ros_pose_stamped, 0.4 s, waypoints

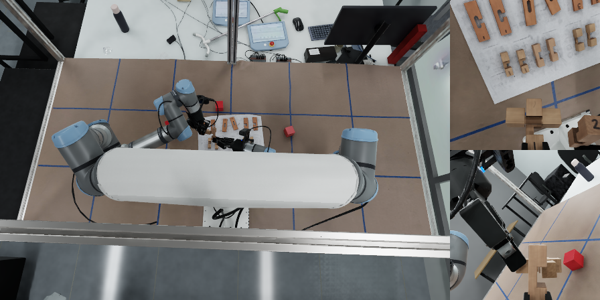R 315 69 261, 33 92 -22, 53 -38 -76, 18. L 348 143 285, -34 -19 -92, -23 -93 28, 18. Camera -181 -4 1635, 30 1 -95, 3 -100 -1
right_pose: {position: {x: 0.3149, y: 0.0689, z: 0.2611}, orientation: {x: -0.771, y: -0.130, z: -0.307, w: 0.543}}
right_gripper: {position: 0.0179}
left_pose: {position: {x: 0.3484, y: 0.1426, z: 0.2855}, orientation: {x: 0.970, y: -0.138, z: -0.158, w: 0.120}}
left_gripper: {position: 0.0182}

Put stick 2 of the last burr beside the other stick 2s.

right_pose: {position: {x: 0.3128, y: 0.0627, z: 0.2643}, orientation: {x: -0.771, y: -0.129, z: -0.306, w: 0.543}}
right_gripper: {position: 0.0000}
left_pose: {position: {x: 0.3488, y: 0.1427, z: 0.2853}, orientation: {x: 0.970, y: -0.137, z: -0.159, w: 0.119}}
left_gripper: {position: 0.0003}
